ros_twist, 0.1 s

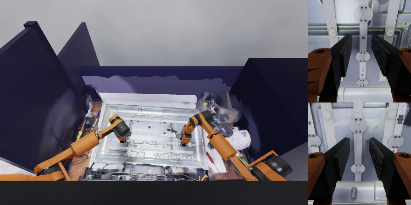R 476 -185 113, 14 1 -99, 99 -6 14, 28. L 496 189 122, 17 0 -98, -98 7 -17, 28. Base. Camera 58 2 1030, 64 0 -77, 0 -100 0

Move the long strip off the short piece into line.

right_twist: {linear: {x: -0.020, y: -0.001, z: 0.159}, angular: {x: 0.00, y: 0.00, z: 0.00}}
right_gripper: {position: 0.030}
left_twist: {linear: {x: -0.023, y: 0.004, z: 0.152}, angular: {x: 0.00, y: 0.00, z: 0.00}}
left_gripper: {position: 0.030}
cmd_vel: {linear: {x: 0.000, y: 0.000}, angular: {z: 0.00}}
